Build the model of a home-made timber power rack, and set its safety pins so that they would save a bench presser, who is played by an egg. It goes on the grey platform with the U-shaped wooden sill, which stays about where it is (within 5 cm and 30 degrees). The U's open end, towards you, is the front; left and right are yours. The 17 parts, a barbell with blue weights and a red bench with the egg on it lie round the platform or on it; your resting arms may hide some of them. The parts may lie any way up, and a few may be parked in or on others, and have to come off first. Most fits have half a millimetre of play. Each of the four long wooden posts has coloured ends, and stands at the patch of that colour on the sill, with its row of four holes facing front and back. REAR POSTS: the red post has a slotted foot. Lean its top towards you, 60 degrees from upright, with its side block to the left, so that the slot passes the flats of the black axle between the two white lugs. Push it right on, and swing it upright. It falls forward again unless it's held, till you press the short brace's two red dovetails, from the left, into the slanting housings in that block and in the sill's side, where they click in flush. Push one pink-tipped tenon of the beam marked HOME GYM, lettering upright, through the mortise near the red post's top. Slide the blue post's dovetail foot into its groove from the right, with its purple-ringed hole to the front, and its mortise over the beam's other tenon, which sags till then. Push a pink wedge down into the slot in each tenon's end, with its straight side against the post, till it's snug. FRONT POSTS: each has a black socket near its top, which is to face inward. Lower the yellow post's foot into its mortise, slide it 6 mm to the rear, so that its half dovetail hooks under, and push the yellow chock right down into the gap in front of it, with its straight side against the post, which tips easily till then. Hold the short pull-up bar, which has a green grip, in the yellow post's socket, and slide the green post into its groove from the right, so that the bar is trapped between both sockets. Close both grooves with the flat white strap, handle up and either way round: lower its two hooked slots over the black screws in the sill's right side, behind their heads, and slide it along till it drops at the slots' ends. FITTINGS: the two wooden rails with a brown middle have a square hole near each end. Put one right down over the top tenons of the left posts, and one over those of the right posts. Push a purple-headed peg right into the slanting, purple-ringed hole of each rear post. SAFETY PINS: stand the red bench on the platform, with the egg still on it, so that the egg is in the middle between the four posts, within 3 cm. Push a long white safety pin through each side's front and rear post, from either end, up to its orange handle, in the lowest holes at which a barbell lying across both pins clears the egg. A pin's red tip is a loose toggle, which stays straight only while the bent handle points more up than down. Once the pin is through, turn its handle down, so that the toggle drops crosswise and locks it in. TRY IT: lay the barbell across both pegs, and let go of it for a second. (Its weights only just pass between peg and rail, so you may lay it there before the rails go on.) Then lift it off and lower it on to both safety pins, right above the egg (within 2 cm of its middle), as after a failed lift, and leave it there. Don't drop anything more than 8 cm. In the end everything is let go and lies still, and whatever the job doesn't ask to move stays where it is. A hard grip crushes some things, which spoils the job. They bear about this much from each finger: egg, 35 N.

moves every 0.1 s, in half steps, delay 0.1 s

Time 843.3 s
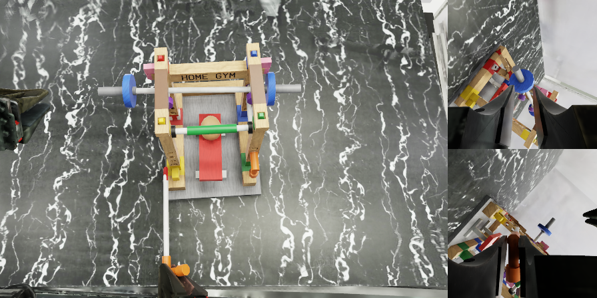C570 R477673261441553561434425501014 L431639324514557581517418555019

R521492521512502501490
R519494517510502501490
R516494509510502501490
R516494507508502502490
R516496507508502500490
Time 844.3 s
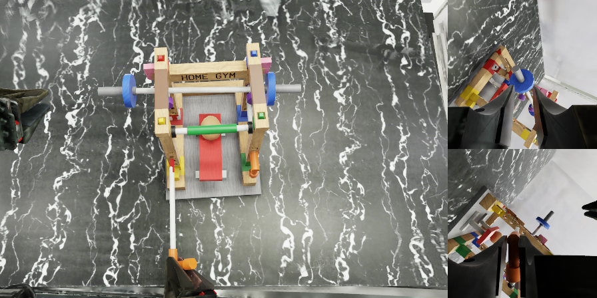C570 R480672263442549565434425498014 L431639324514557581517418555019

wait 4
R500500502
R502500506
R503500510
R503500512
R503502514498496500490
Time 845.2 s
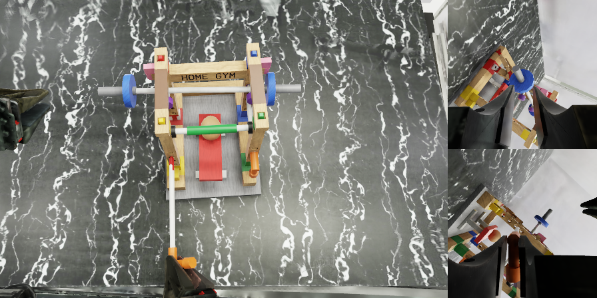C570 R480671264441548565435424497014 L431639324514557581517418555019

R503504514
R501504512
R499504510
R501502512
R503502514
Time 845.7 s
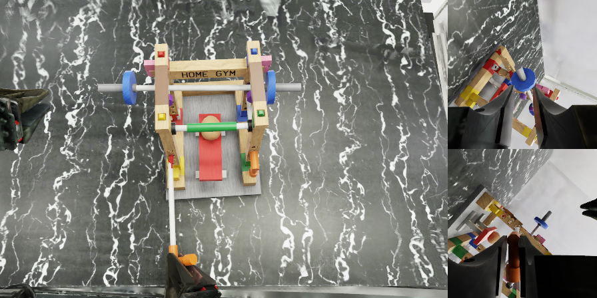C570 R480671265440549563435424496014 L431639324514557581517418555019

R503502512
R503500512
R500500506
hold
hold
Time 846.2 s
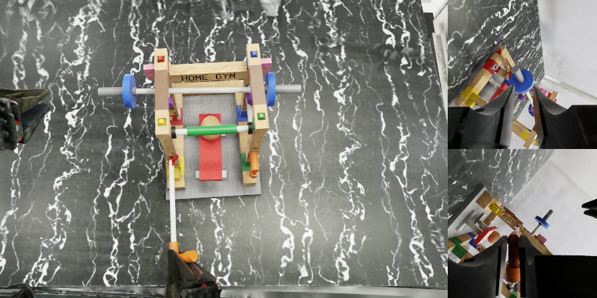C570 R480671266440548564435424497014 L431639324514557581517418555019

hold
hold
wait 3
R500502506
R501500512
R501500512
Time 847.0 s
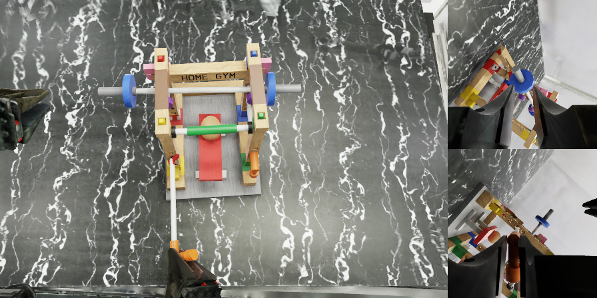C570 R480671267441548565435424497014 L431639324514557581517418555019

R497500512
R497500514
R497500516
R497500514
R499498514
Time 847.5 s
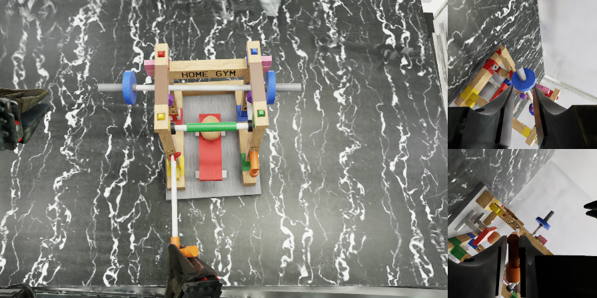C570 R480672268440549563434425496014 L431639324514557581517418555018

R501496514
R501494514
R503494514500506502490
R503492514500506502490
R503492514500506502490
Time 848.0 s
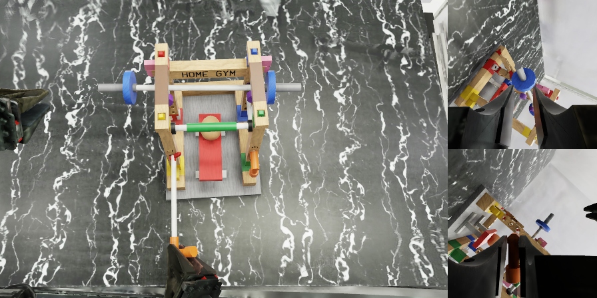C570 R480672268439550562434425496014 L431639324514557581517418555018

R503492512502506502490
R503492512502506502490
R503492512502506502490
R503492512502508502490
R503492512502508502490
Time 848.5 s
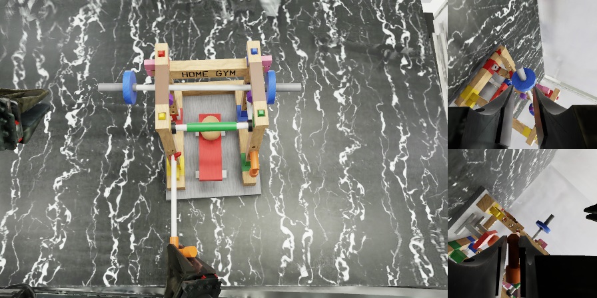C570 R480673268439550561434425496014 L431639324514557581517418555018

R503490510502506502490
R502494502502502502490
R500498494500500500490
R501496486498498500490
R501494482
R503492478496498500490
R503494472
R500496466496494500490
R498498460496494500490
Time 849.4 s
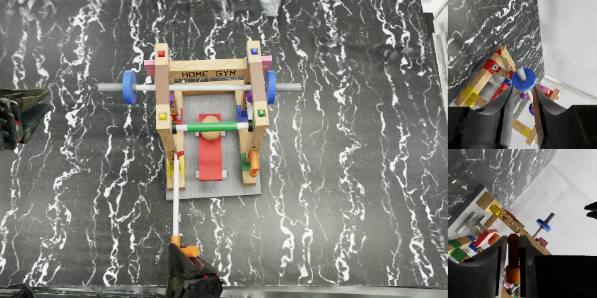C570 R481671268439550561435424498014 L431639324514557581517418555018

R496500462496492498490
R496504466496492498490
R492506464494490496490
R488508463494488496490
R488510463494488496490
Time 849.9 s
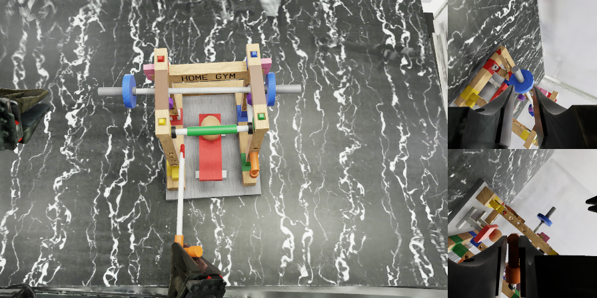C570 R482670268440550563435424499014 L431639324514557581517418555018

R486508463494488498490
R486506467494488498490
R489504479496492500490
R491502488496494500490
R494502492
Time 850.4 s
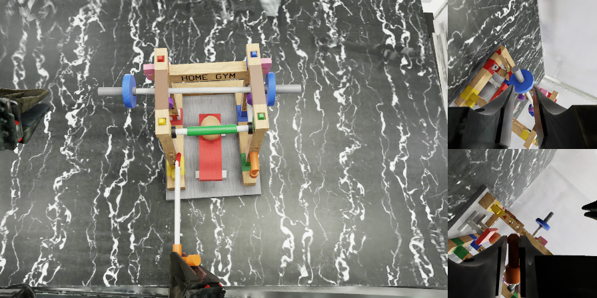C570 R481671265439551560435424497014 L431639324514557581517418555018

R494502494
R496502496
hold
hold
hold
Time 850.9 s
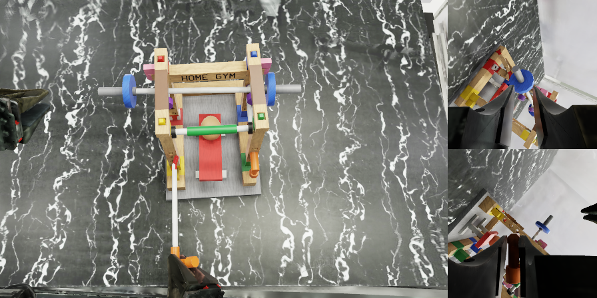C570 R480671264438552558435424497014 L431639324514557581517418555018

R492502492494498500490
R481508483490494499490
R465514472476490495490
R452522462468488492490
R451524482461492488490
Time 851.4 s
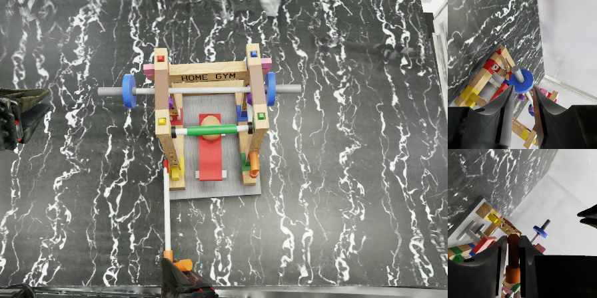C570 R474669260433555550437422502014 L431639324514557581517418555018

R460528502461498486490
R473530517463502484490
R487532521471504485490
R486516507467504486490
R482500497461504488490
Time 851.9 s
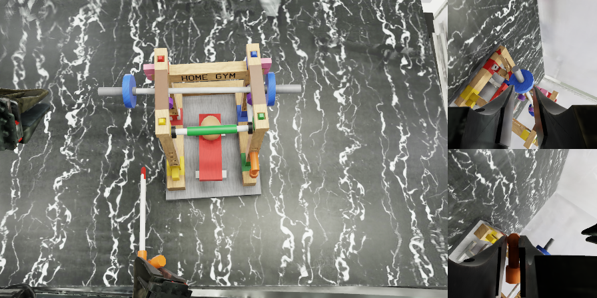C570 R467668262435564540436425516014 L431639324514557581517418555018

R486498497467504490490
R496510500478504491490
R514538499487502485490
R518548499491502482490
R514538503495502486490
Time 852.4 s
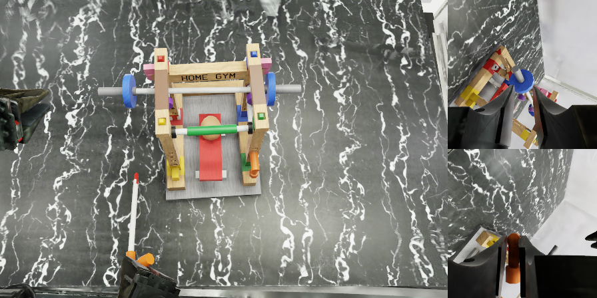C570 R464664261435569532436428526014 L431639324514557581517418555018

R508532506497502490490
R506524506498502492490
R504516506
R504508502
hold
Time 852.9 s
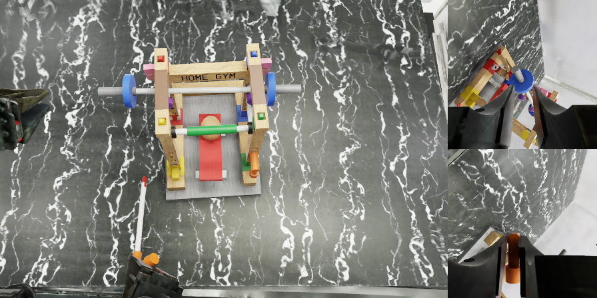C570 R465668262439573532433431528014 L431639324514557581517418555018

hold
R510506499512498501490
R518510497522498503490
R530516496532498502490
R536506498540498504490
R536486500547498510490
R534470502549500516490
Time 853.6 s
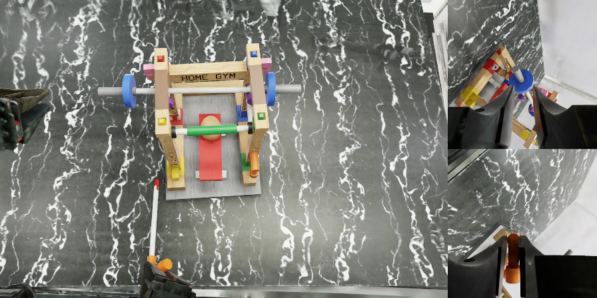C570 R472676260442572539429432519014 L431639324514557581517418555018

R534464506547502518490
R532466508543504516490
R529464511537506514490
R523464511531506514490
R517466515525504513490
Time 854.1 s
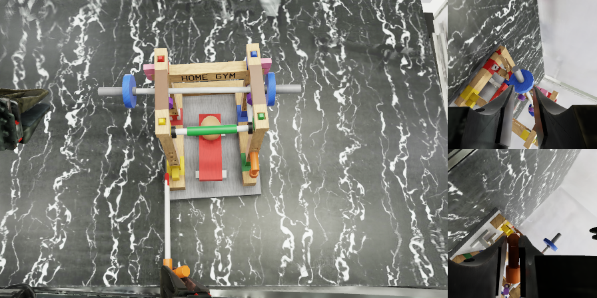C570 R478676259439561551431428504014 L431639324514557581517418555018

R515468519521504511490
R513472523518504509490
R513474525516504509490
R513476525516504507490
R511476521514504507490
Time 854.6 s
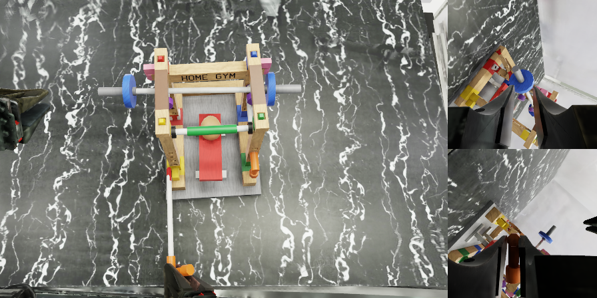C570 R479675261438557554432426500014 L431639324514557581517418555018

R509476516512504507490
R506476510510504507490
R508478510508504506490
R510480509508504506490
R508482510508504504490
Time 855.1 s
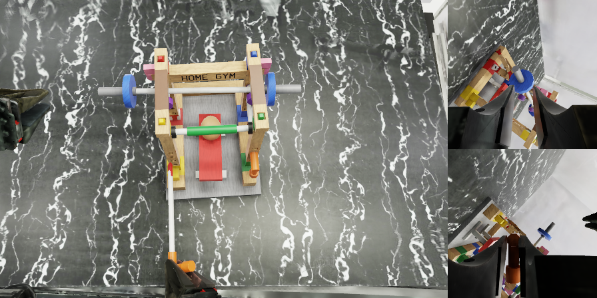C570 R479673262437554556434425498014 L431639324514557581517418555018

R506490506506502504490
R502496504
hold
hold
hold
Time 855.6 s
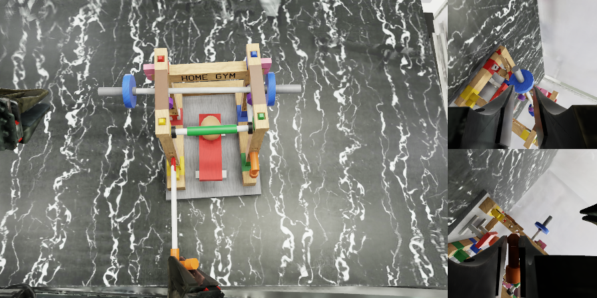C570 R480671263437551558435424497014 L431639324514557581517418555018

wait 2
R500500502
R498500506
R499500510
R499500512
R497500510
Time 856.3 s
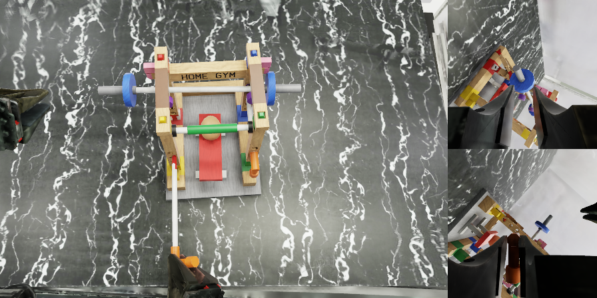C570 R480671264438551559435424497014 L431639324514557581517418555018

R497500512498496500490
R499500512
R499498512
R501496510
R498498502
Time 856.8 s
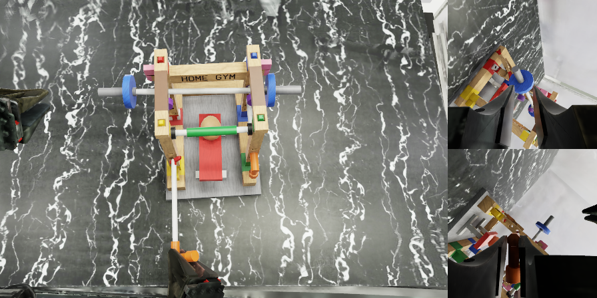C570 R480671267437552558435424497014 L431639324514557581517418555018

hold
hold
hold
R498502498
R498502498
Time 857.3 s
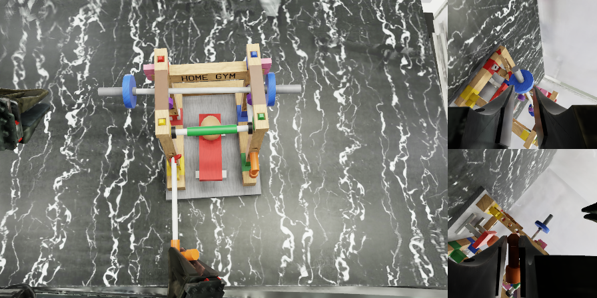C570 R480671267437551558435424496014 L431639324514557581517418555018

hold
hold
hold
hold
hold
